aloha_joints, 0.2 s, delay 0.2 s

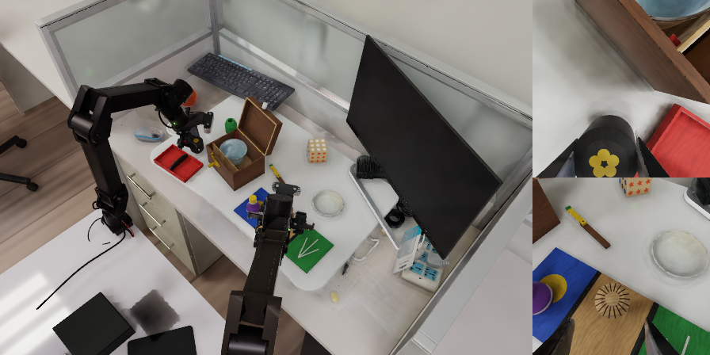R joints 35 75 44 -7 4 2, 321 -93 96, 66 39 -64, 51 -86 -1, 55. L joints 15 92 65 -48 19 59, 338 327 43, 25 -27 -93, -74 -68 0, 45. Camera -150 -491 1063, 43 43 -79, 71 -70 0
[0.254, 1.609, 1.137, -0.846, 0.333, 1.031, 0.52, 0.605, 1.312, 0.770, -0.121, 0.071, 0.031, 0.63]

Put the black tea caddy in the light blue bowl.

[0.227, 1.564, 1.313, -1.048, 0.319, 0.966, 0.39, 0.605, 1.312, 0.770, -0.121, 0.071, 0.031, 0.63]
